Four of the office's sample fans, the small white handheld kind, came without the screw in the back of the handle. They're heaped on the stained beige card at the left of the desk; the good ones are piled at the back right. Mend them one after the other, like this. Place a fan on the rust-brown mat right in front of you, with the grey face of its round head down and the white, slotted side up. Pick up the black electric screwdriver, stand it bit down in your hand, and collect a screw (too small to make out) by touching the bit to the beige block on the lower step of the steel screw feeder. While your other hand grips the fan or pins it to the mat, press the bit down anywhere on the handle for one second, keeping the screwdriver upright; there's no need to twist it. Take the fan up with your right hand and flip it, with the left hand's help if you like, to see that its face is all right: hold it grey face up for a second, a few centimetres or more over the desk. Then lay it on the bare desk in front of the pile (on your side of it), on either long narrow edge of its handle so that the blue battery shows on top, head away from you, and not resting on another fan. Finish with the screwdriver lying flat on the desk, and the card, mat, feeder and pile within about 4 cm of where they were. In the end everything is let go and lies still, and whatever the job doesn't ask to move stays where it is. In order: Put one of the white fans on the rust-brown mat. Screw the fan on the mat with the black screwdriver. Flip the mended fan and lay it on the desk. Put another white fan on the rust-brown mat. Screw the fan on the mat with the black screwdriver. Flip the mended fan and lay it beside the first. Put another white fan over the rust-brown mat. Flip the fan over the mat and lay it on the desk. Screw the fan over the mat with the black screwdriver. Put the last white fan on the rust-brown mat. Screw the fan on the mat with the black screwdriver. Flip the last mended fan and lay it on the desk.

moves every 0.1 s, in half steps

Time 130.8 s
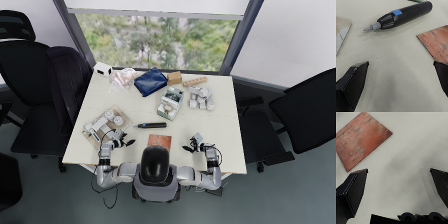C560 R535782353431558543567529568080e564752290 L445781364566550556574469440080e420757295

L490488494508490497500
L481478486515480495500
L453440475526460494500
L432408468534446495500
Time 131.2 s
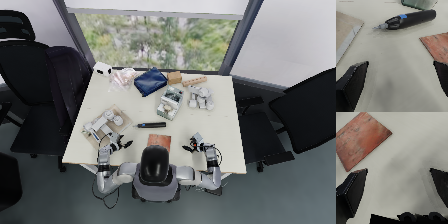C560 R535782353431558543567529568080e564752290 L440777359557543570582471452080e422757286

L410388475522440508490
L400384488504440517490
L396404511482446530494
L393430526468450534500
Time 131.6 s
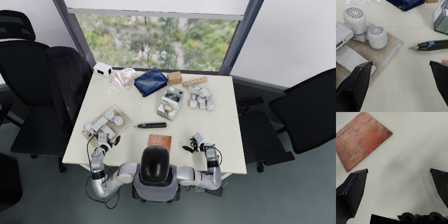C560 R535782353431558543567529568080e564752290 L422758360522547586597485483071e420753284

L404462538464460532500
L409490538464464527500
L438510526472476518500e473440535
L463516516481486510500e482450508
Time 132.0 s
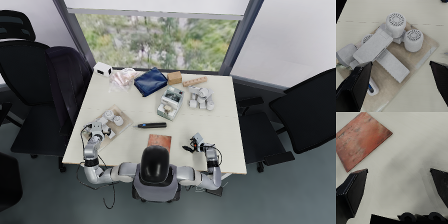C560 R535782353431558543567529568080e564752290 L409753367498562579600501502070e412743297

L486510507492494501500
L496500507
hold
hold
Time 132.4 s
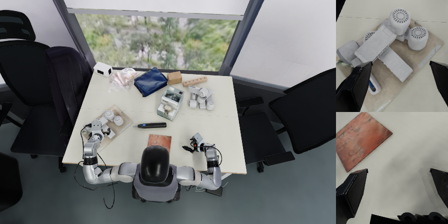C560 R535782353431558543567529568080e564752290 L407755367496565576600501504070e411740296

L499496502
L499496502
hold
hold
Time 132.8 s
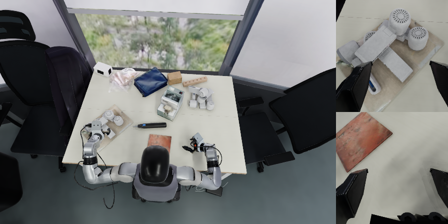C560 R535782353431558543567529568080e564752290 L407755367496565576600501504070e411739297

hold
L500504518502504501500
L498508536500508503500
L492516567500518506500
L486524586501524508500
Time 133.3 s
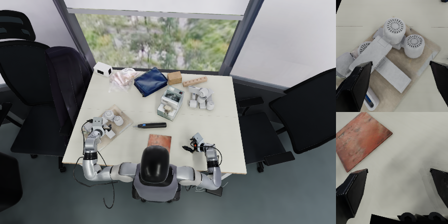C560 R535782353431558543567529568080e564752290 L408755376503563578600501495070e410736301

L482526588500530516500
L482532577497534519500
L482534558493532523500
L482536542491528526500
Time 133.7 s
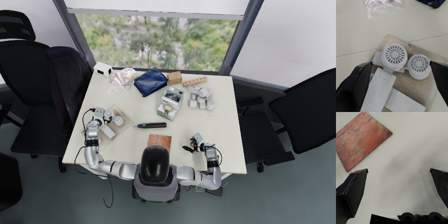C560 R535782353431558543567529568080e564752290 L408755392514561578596510475070e412731313

L486534519489518522500
L489526506490510515500
L493514499493504508500
L497506500
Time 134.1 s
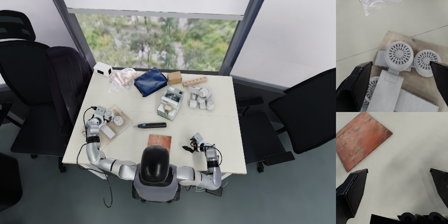C560 R535782353431558543567529568080e564752290 L406759393514565574594515469070e413731317

hold
hold
hold
hold
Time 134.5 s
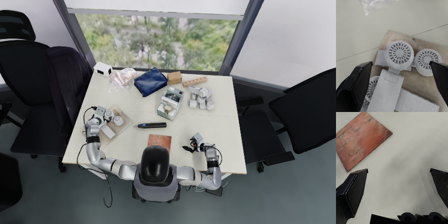C560 R535782353431558543567529568080e564752290 L406759393514566574594516469070e413731317

hold
hold
hold
L501510511
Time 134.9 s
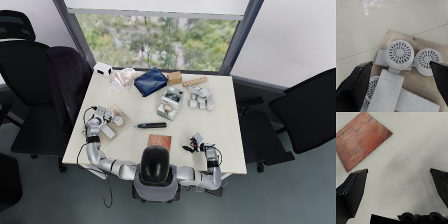C560 R535782353431558543567529568080e564752290 L406759394514566574593516468070e414732318

L501524520
L498544530497496503500
L495558533495494503500
L495558530495496503500
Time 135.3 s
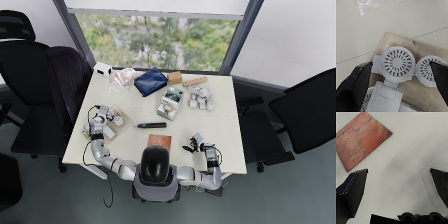C560 R535782353431558543567529568080e564752290 L408765399515565574594515468070e417735323

L492552525496496505500
L491538516
L494528510
L493514505
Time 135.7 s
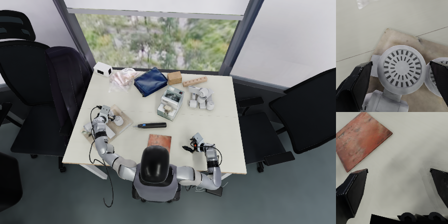C560 R535782353431558543567529568080e564752290 L407773403512567574594516470070e421737329

L499506502
hold
hold
L502502501500500500460
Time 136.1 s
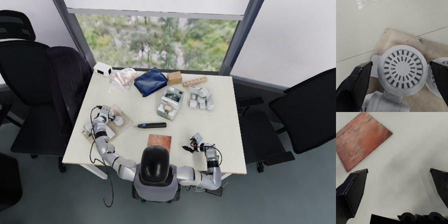C560 R535782353431558543567529568080e564752290 L407773403512567574594516470063e422737329

L502502501500500500460
L500502500500500500460
L502502501500500500460
L503484497500500500460
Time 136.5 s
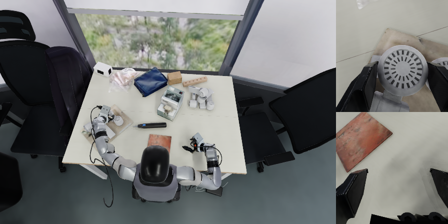C560 R535782353431558543567529568080e564752290 L407773403512567573594517470055e421737329

L505466494498500499460
L524444484504506493490
L538428477510512485490
R499498504503504500500 L577440463514518478490
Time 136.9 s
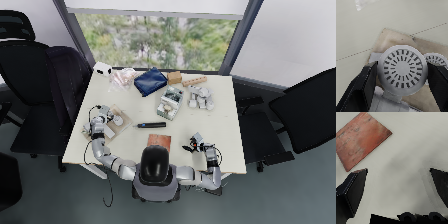C560 R535782353431558543567529568080e564752290 L410767398516567572593514467055e417736323

R499496507507508498500 L613452458516524472490
R493482526522526493490 L641468453515524471490
R488470542536544486490 L650470458514522475490
R483460554548558481494 L650480458510516479490
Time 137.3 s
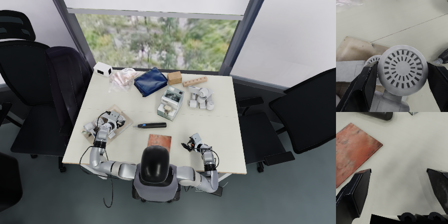C560 R533780359444554563580517557071e560757287 L432767388534562571590502456055e414740313

R486458556555566476500 L649492456506514484490
R490464552553566475500 L644502453503510487490
R489472543551562475500 L640510451501508490490
R488478529537544482500 L638518450498508493490
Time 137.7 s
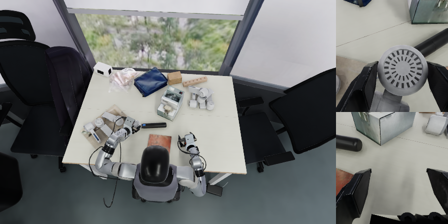C560 R532775368481536591597493523071e547767284 L458769381542558570587496451055e418750313

R486484517526528488500 L638522450495508496490
R489488506514510493500 L635524450496506499490
R489494501508502497500 L634526449494506500490
R493500499 L624524454496506502490
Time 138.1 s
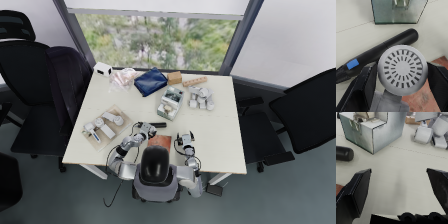C560 R531774370491529595598487513071e543769283 L483773373545559567585493448055e431761319

R491500498 L616522457496506502490
R491498498 L595518463
R491498498 L579514470499502504490
R493498499 L547508485
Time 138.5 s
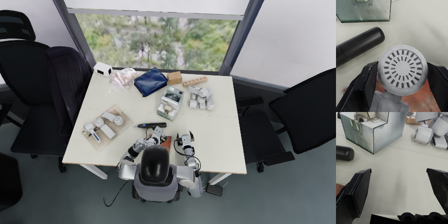C560 R531774369491528595598487514071e543769283 L500776367547561564584493446055e444766321

R494498500 L528502492
L513500498
L507496501
L506494500
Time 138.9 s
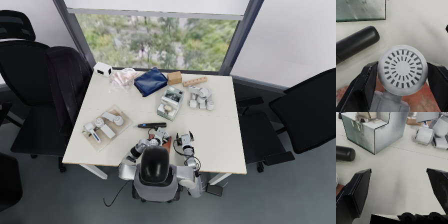C560 R530773369490528596598487514071e543769283 L501777366545562565584495447055e447767321

L506492500
L506492500
L506492500
L506494500
L503496500
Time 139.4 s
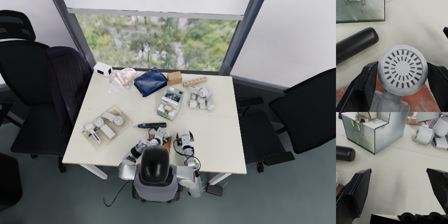C560 R530774369490528595598487514071e543769283 L501777366545561565584494446055e447767321

hold
hold
hold
hold
L501508498500500503490
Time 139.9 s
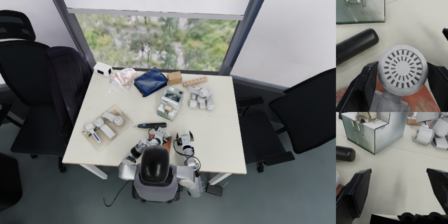C560 R530773369490528596598487514071e543769283 L502776366545561565584495447055e447767321

L498514499502498504490
L498524499503498505490
L498532499503498505490
L497528500
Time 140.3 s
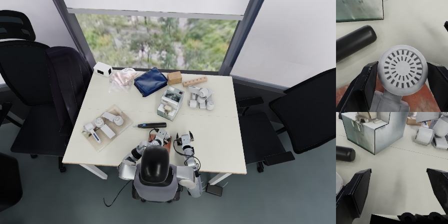C560 R530773369490528596598487514071e543769283 L502780366544560567584497447055e447767320

L496522502
L497514500502498501516
L497508500500498500516
L498502499500500500513
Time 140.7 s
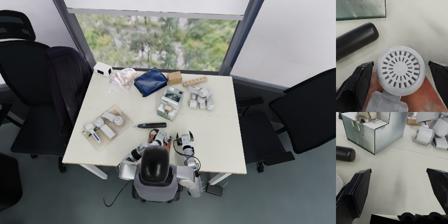C560 R530773369490528596598487514071e543769283 L502781366543559568585499447068e446767319

L497498497
L494474495499502502500
L490452494499504502500
L486440504498524506500
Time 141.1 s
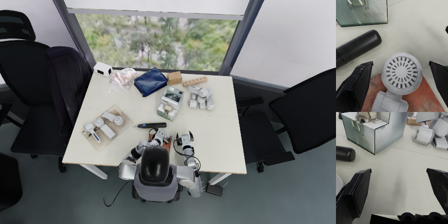C560 R530773369490528596598487514071e543769283 L501775367544558568584500446069e446765322

L478444516498540511500
L471466528495550522500
L467488532489550531500e441402568
R483498498497496500500 L463508537483544538500e449394559
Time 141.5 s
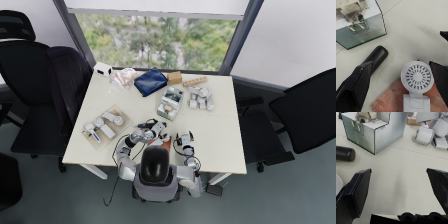C560 R530773369490528595598487514071e543769283 L497767372554566553563511423069e439752334

R464494498497490500500 L460520540482536542500
R427494495496478499500e509500523 L461530535479532543500
R399494492497468497500e507502532 L452534540479528545500
R382502480497466497500 L446536541478528547483
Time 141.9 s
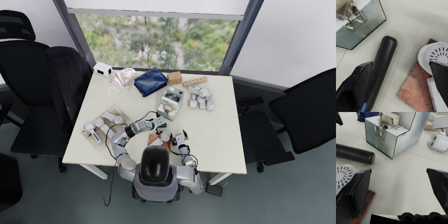C560 R517771369478529593595486527071e544770287 L492771378544583533538515409066e438735342

R382510472500468497500 L441534544478528550482
R409512471501476496500 L434532543478530550490
R432508475504482495500 L431528541479532548500
R462506486503492497500 L439520534483526538500
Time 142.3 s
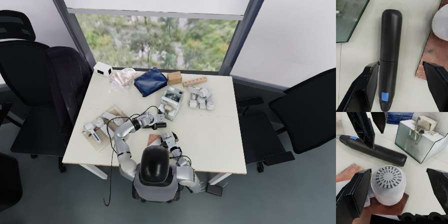C560 R502773365466529589590483540071e542770289 L484776383524596512512509401052e445724346

R481502494 L447508531487522531500
R493502499 L463498524494510516500
L477492520501502508500
L487490515
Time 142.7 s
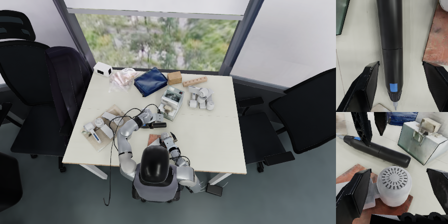C560 R501773364465528589590482540071e542771289 L479778384514599504501504400052e449724347

L491488516504494501500
L495486515504494498500
L495486515504494498500
L496490510
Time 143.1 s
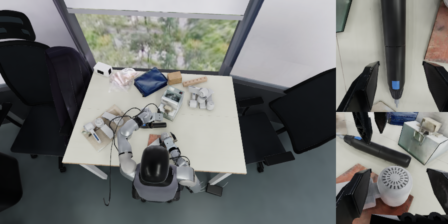C560 R500773364465529589590482540071e542771289 L479778385513599505502505400052e449723347

L498492506
L499494504
hold
hold
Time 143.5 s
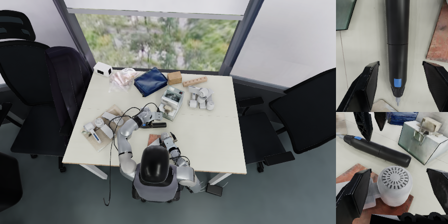C560 R500773364465529589590482540071e542771289 L478777386514599506504506400052e449723347

hold
hold
R500504503496502499500 L502516501
R499508504491504498500 L499534504500498500500
R495516509485508495500 L498556506
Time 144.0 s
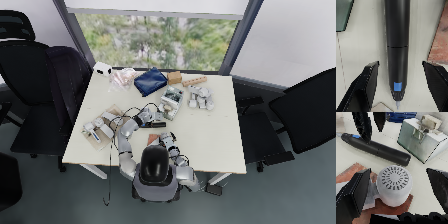C560 R500774365468532589590482539071e540771291 L479780386514599506504506400052e450725347

R494520510481512494500 L498568509500496500500
R494526510484508497500 L499560507
R498534506487504497500 L499548507
R499530504494502498500 L498530506
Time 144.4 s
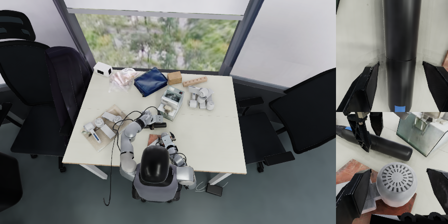C560 R500778367473539588592483536071e536773294 L479789387515599506505506400052e453731347

R496522505 L497520503
R495514503 L494512500
R499510502 L494510498
R500504500 L497508497
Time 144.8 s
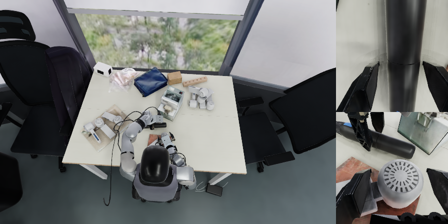C560 R499780368473539588592484536071e536773294 L479790388515599507506506400052e454732347

L497508497
L495508496499498502460
L497508495499500502460
L497504497500500503462
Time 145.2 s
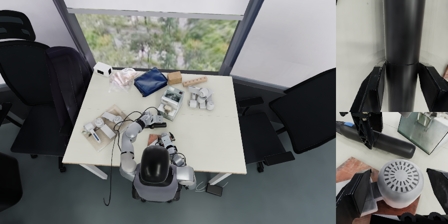C560 R499780368473539588592484536071e536773294 L479791388515599507506506400036e454732347

L496502499500498503464
R500502500500500500460 L497480500501498498464
R500502500500500500460 L502458501501498496464
R500502500500500500460 L518418513508494475490
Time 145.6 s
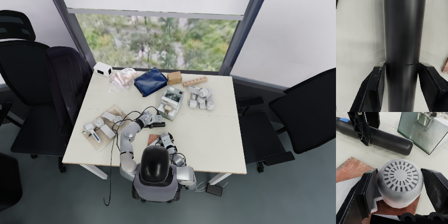C560 R499780368473539588592484535055e536773293 L477788388514599508507507401036e451730347

R498502499498500499460 L539388526516490453490
R498504499498500499460 L558368537525486429490
R501504498498500499460 L573358541531484415490
L584348549536484407490
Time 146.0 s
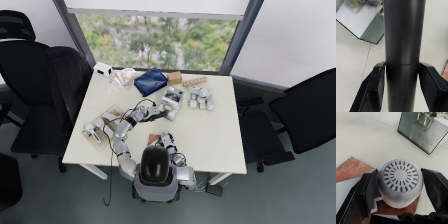C560 R499780368473539588592484535055e536773293 L483768395546585526524516404036e442726345

L584344549535484404490
L585340552537482402490
L581334554537480402490
L578332554538478404490e527538505
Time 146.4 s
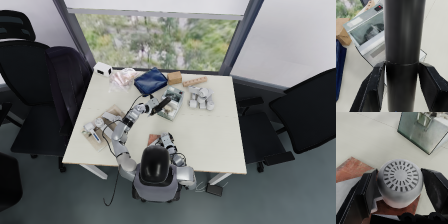C560 R499780368473539588592484535055e536773293 L496748405576545547545515412036e441730344

L575332551537478402490e547540509
L559342548536476412490
L540354548533472422490
L525402529526480443490
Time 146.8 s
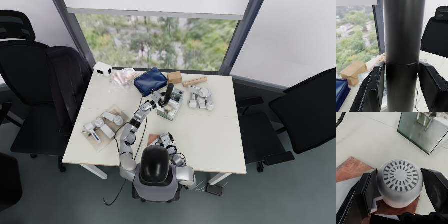C560 R499780368473539588592484535055e536773293 L507730412579503561561504421036e449736345

L513442516518486460490
L500476503515492476490
L501502493512498486490
L501506490511502494490
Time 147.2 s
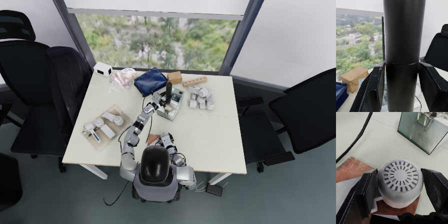C560 R499780368473539588592484535055e536773293 L507731415573489568568497427036e453740345

L506496490512504495490
L509492489511506496490
L512492489510506495490
L511498491507504495490
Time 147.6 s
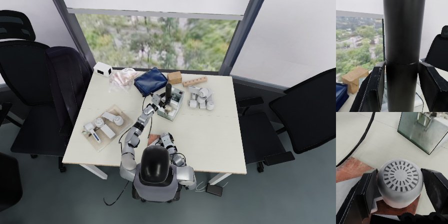C560 R499780368473539588592484535055e536773293 L507732415573486567568498427036e454742344

L511502491505504497490
L511502491
L509502492
L509502492
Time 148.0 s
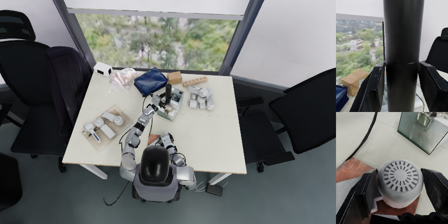C560 R499780368473539588592484535055e536773293 L507732415572483567568499427036e454743344

L509502492
L509502492
L509502492
L509502492
L508502494
L508502494
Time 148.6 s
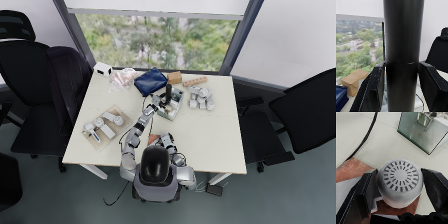C560 R499780368473539588592484535055e536773293 L507732414572483567568499426036e454743344

L507502495
L507502495
L504502498
hold
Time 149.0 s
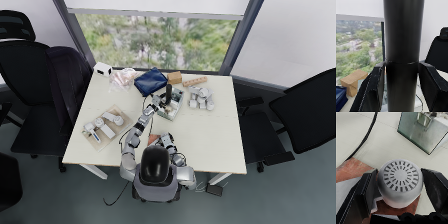C560 R499780368473539588592484535055e536773293 L507732414573483566567500426036e454743344

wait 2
L499492502
L499482502
L500462497
L497444492500502497490
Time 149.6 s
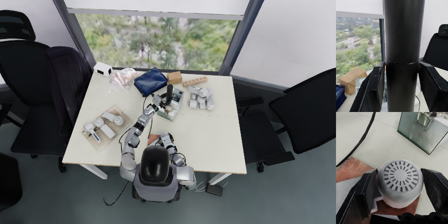C560 R499780368473539588592484535055e536773293 L509732413575488565565499424036e452743343

L472448468505508494490
L448454444512512489490
L430470413515518486490
L427480392516524485490
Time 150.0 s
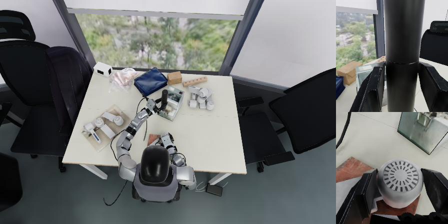C560 R499780368473539588592484535055e536773293 L499736402580490559559498419036e439747338

L427480379517526486490
L429474378519524484490
L433470373520522483490
L435472373520522483490
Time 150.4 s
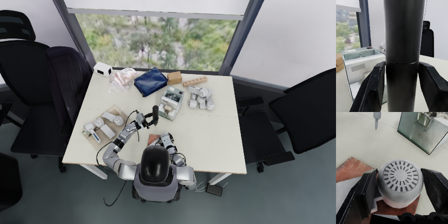C560 R499780368473539588592484535055e536773293 L487743380588488545545497411036e423751321

L447468375519518484490
L455468377519516484490e459492401
L473466387517512486490e474492411
L484466402518508489490
